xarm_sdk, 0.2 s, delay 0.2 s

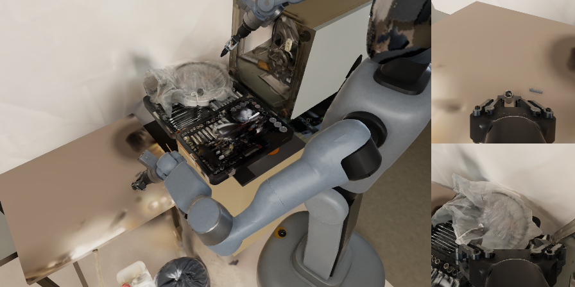R 656 -213 224, 54 9 -84, 14 -99 -1, 103. L 648 404 -81, 63 19 -75, 28 -96 -1, 18. Camera -38 734 941, 42 -52 -75, -78 -62 -1
right.set_servo_cartesian([656.4, -213.1, 224.0, -179.0, -33.2, 7.7])
right.set_gripper_position(850)
left.set_servo_cartesian([648.2, 403.6, -80.7, -179.3, -41.4, 15.5])
left.set_gripper_position(152)

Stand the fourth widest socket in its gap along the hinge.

left.set_servo_cartesian([648.7, 404.1, -64.2, -179.4, -41.5, 15.6])
left.set_gripper_position(0)
